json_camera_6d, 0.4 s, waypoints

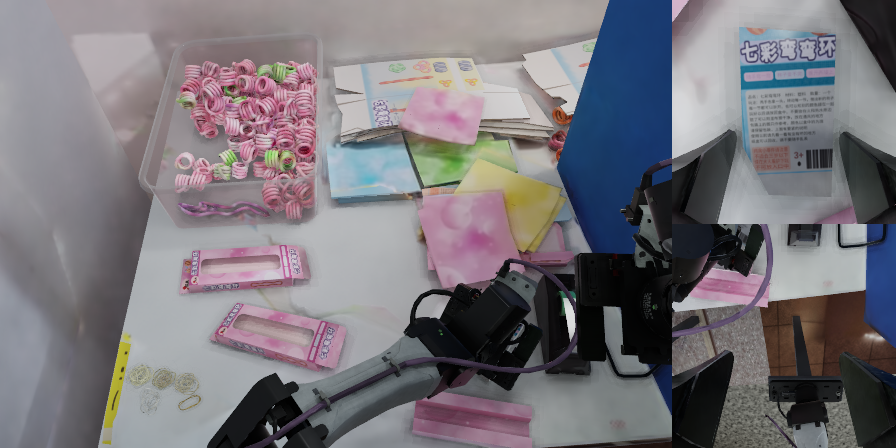R 305 125 575, 9 17 98, 100 2 -9, 87. L 237 196 883, 48 -1 88, 78 47 -43, 86. Camera 855, -7 -61 -79
{"right": {"position": [0.305, 0.125, 0.575], "rotation": [0.031, -0.985, 0.169, 0.996, 0.016, -0.090], "gripper": 0.087}, "left": {"position": [0.237, 0.196, 0.883], "rotation": [0.406, -0.885, -0.230, 0.776, 0.466, -0.425], "gripper": 0.086}}

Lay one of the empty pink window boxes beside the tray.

{"right": {"position": [0.305, 0.125, 0.575], "rotation": [0.031, -0.985, 0.169, 0.996, 0.016, -0.090], "gripper": 0.087}, "left": {"position": [0.186, 0.145, 0.830], "rotation": [0.491, -0.795, -0.356, 0.619, 0.606, -0.499], "gripper": 0.087}}
